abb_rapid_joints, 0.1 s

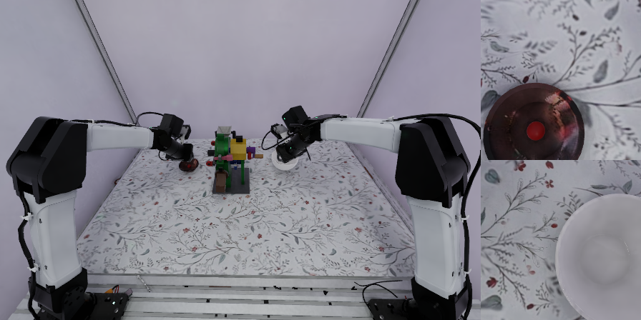R joints 28 122 101 -37 4 -4, 481 -151 116, 47 20 -86, 50 -87 7, 38. L joints -18 119 86 -20 -3 -9, 511 248 94, 58 -12 -81, -14 -99 5, 35. Camera -74 2 598, 74 3 -67, 2 -100 -2
T_ROB_R: MoveAbsJ [28.4,122.2,101.3,-36.8,3.8,-3.7], vmax, fine, tool0;
T_ROB_R: g_MoveTo 37.5;
T_ROB_L: MoveAbsJ [-18.1,119.2,86.2,-20.0,-3.2,-9.5], vmax, fine, tool0;
T_ROB_L: g_MoveTo 35.3;

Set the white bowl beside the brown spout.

T_ROB_R: MoveAbsJ [29.1,121.3,101.5,-37.6,5.2,-4.3], vmax, fine, tool0;
T_ROB_R: g_MoveTo 38.1;
T_ROB_L: MoveAbsJ [-18.2,122.1,88.8,-23.9,-6.9,-12.7], vmax, fine, tool0;
T_ROB_L: g_MoveTo 35.8;
